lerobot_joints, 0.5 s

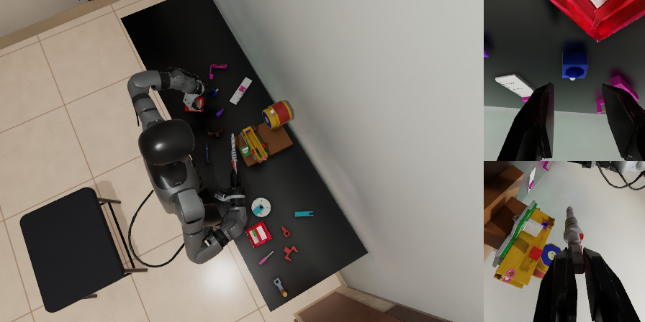R joints 9 -37 5 -20 -107 -36 -45, 186 -55 122, 38 93 1, -53 21 82, 10. L joints 9 96 -6 -6 69 -29 -20, 247 338 53, 48 14 -87, -28 96 0, 40. Camera 87 -322 1257, 12 25 -96, 90 -44 0
{"right_j1.pos": 8.6, "right_j2.pos": -36.9, "right_j3.pos": 5.4, "right_j4.pos": -20.2, "right_j5.pos": -107.4, "right_j6.pos": -36.3, "right_j7.pos": -44.7, "right_grip.pos": 12, "left_j1.pos": 9.0, "left_j2.pos": 95.7, "left_j3.pos": -6.4, "left_j4.pos": -6.4, "left_j5.pos": 68.6, "left_j6.pos": -29.5, "left_j7.pos": -20.0, "left_grip.pos": 50}

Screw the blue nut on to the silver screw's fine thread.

{"right_j1.pos": 8.6, "right_j2.pos": -36.9, "right_j3.pos": 5.1, "right_j4.pos": -20.1, "right_j5.pos": -107.5, "right_j6.pos": -36.2, "right_j7.pos": -44.9, "right_grip.pos": 0, "left_j1.pos": -1.7, "left_j2.pos": 88.3, "left_j3.pos": -13.7, "left_j4.pos": -1.6, "left_j5.pos": 75.0, "left_j6.pos": -33.2, "left_j7.pos": -20.3, "left_grip.pos": 50}
